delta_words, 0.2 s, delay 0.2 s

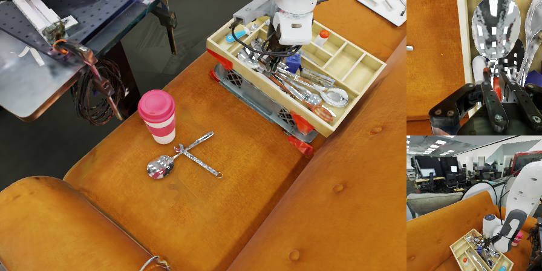R 188 577 507, -1 100 0, 72 0 69, 20. Camera 730, -1 89 46, 100 1 0

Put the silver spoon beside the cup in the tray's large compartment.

R left 7 up 42 near 6 tipnear 1 cw 3
